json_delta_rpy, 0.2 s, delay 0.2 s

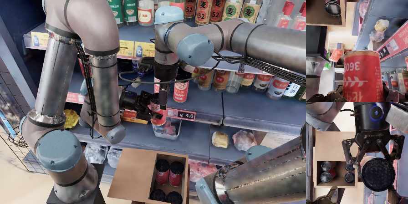R 230 -4 -128, -1 0 -100, 100 -8 0, 87. L 264 8 -213, 0 -94 -34, 100 0 0, 66. Camera -328 -6 373, 74 6 -67, 8 -100 0

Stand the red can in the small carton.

{"left": {"position": {"x": -4.6, "y": -2.5, "z": 0.0}, "rotation": {"roll": -0.1, "pitch": -0.1, "yaw": -0.5}, "grip": 0.30}}
